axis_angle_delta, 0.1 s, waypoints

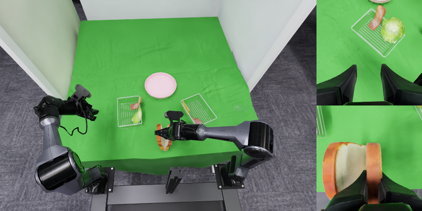R 185 -40 121, 34 9 -94, -6 -99 -12, 15. L 286 315 229, 43 -37 -83, -66 -75 -1, 37. Camera -140 28 933, 52 -2 -86, -5 -100 -1

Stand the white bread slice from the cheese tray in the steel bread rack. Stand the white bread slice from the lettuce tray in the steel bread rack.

right position: 0.2 -0.2 -0.6; rotation: -0.91 0.36 -0.19 0.4; gripper: 1.4
left position: 0.0 0.0 0.1; rotation: 0.37 0.04 -0.93 0.2; gripper: 3.8
